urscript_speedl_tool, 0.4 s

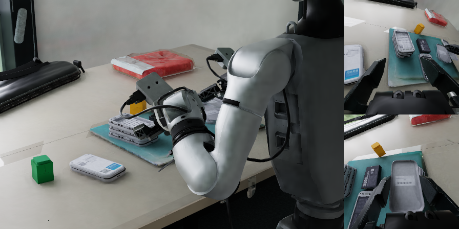R 90 498 1367, -61 57 55, 74 18 64, 59. L -37 476 1157, -40 49 77, 76 -29 58, 74. Camera 550, 0 37 93, 100 0 0

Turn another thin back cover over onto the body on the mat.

speedl(in_tool([0.024, -0.042, -0.028, 0.47, 0.07, 0.50]), a=5) # right
rq_move(105) # right
speedl(in_tool([0.015, 0.078, 0.012, -0.45, 0.07, -0.52]), a=5) # left
rq_move(22) # left
